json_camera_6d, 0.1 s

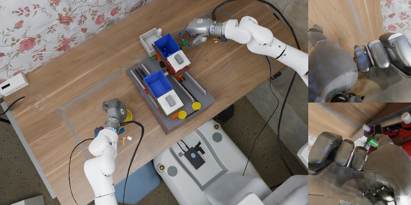R 142 -271 1143, -22 36 91, 52 83 -20, 15, tips -57 -149 234, -56 -173 235, -29 -143 139, -8 -143 134, 11 -149 126. L -201 41 1099, -66 -10 74, 37 -90 21, 88, tips -77 118 220, -79 224 220, -33 153 124, -12 156 120, 8 161 112. Camera 1205, 0 -24 -97
{"right": {"position": [0.142, -0.271, 1.143], "rotation": [0.822, -0.429, 0.373, 0.523, 0.829, -0.199], "gripper": 0.015, "thumb": [-0.057, -0.149, 0.234], "index": [-0.056, -0.173, 0.235], "middle": [-0.029, -0.143, 0.139], "ring": [-0.008, -0.143, 0.134], "little": [0.011, -0.149, 0.126]}, "left": {"position": [-0.201, 0.041, 1.099], "rotation": [-0.649, -0.414, -0.638, 0.370, -0.905, 0.210], "gripper": 0.088, "thumb": [-0.077, 0.118, 0.220], "index": [-0.079, 0.224, 0.220], "middle": [-0.033, 0.153, 0.124], "ring": [-0.012, 0.156, 0.120], "little": [0.008, 0.161, 0.112]}}

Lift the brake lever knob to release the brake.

{"right": {"position": [0.125, -0.295, 1.148], "rotation": [0.823, -0.429, 0.373, 0.523, 0.829, -0.199], "gripper": 0.000, "thumb": [-0.058, -0.149, 0.234], "index": [-0.056, -0.173, 0.235], "middle": [-0.029, -0.143, 0.139], "ring": [-0.008, -0.143, 0.134], "little": [0.011, -0.149, 0.126]}, "left": {"position": [-0.201, 0.041, 1.099], "rotation": [-0.649, -0.412, -0.639, 0.369, -0.905, 0.209], "gripper": 0.090, "thumb": [-0.077, 0.119, 0.220], "index": [-0.079, 0.223, 0.220], "middle": [-0.033, 0.153, 0.124], "ring": [-0.012, 0.156, 0.120], "little": [0.008, 0.161, 0.112]}}
